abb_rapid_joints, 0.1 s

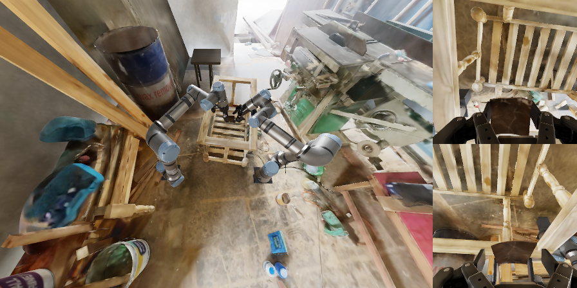R joints -46 -75 -104 -63 116 141, 357 -131 608, 0 62 -79, -100 0 1, 87. L joints -130 -103 -65 -92 79 -131, 356 -81 603, 0 -24 -97, 100 0 0, 62. Camera -329 -19 1390, 49 2 -87, 3 -100 -1
T_ROB_R: MoveAbsJ [-45.5,-75.1,-103.7,-62.5,116.3,141.1], vmax, fine, tool0;
T_ROB_R: g_MoveTo 87.1;
T_ROB_L: MoveAbsJ [-130.2,-103.1,-65.2,-92.4,79.3,-131.4], vmax, fine, tool0;
T_ROB_L: g_MoveTo 61.6;

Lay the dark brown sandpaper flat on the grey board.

T_ROB_R: MoveAbsJ [-45.2,-75.4,-104.1,-61.8,116.1,141.4], vmax, fine, tool0;
T_ROB_R: g_MoveTo 87.6;
T_ROB_L: g_MoveTo 52.0;
